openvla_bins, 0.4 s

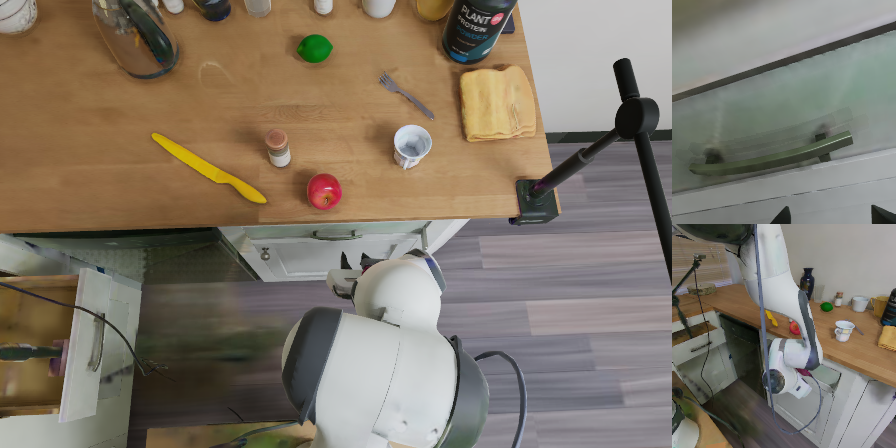R 48 88 1112, -27 -46 84, 94 7 34, 50. Camera 1456, 2 -30 -95

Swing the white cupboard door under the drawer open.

86 136 145 126 111 131 174
